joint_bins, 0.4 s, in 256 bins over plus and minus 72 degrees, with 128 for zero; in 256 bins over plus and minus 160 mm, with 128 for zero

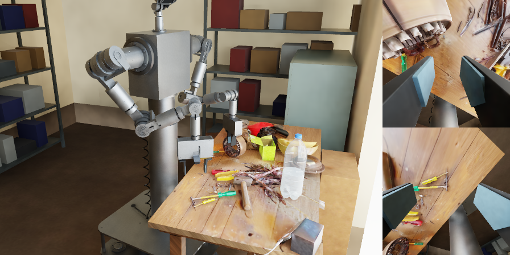R joints 115 -115 63 81 -10 -115 -99, 327 -207 184, 0 0 -100, -76 -65 0, 82. L joints -81 -108 115 -111 22 109 -67, 277 304 125, 1 1 -100, 78 -63 0, 33. Torso joints 130. Base. Camera 998 -1388 879, -47 81 -34, 86 50 0

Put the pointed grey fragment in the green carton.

128 128 128 128 128 128 128 255 158 124 126 125 138 100 86 104 128 128 128 128
